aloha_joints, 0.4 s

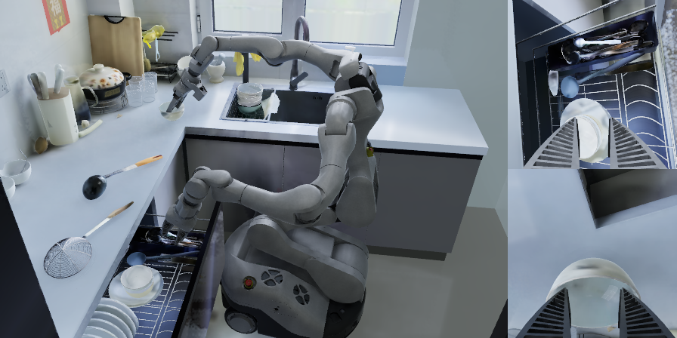R joints 33 -12 -138 -23 -25 52 21, 661 -258 78, 53 -7 -85, 16 99 2, 68. L joints 81 73 -8 -107 12 12 -65, 380 437 -53, 44 -9 -89, -90 -2 -44, 42. Base. Camera -248 1573 1109, 22 -79 -56, -96 -27 0
[1.409, 1.270, -0.144, -1.863, 0.210, 0.214, -1.128, 0.35, 0.578, -0.205, -2.406, -0.401, -0.432, 0.903, 0.366, 0.57, 0.000, 0.000, 0.000]

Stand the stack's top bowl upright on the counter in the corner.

[1.409, 1.270, -0.144, -1.863, 0.210, 0.214, -1.128, 0.35, 0.554, -0.185, -2.425, -0.381, -0.413, 0.895, 0.357, 0.48, 0.000, 0.000, 0.000]
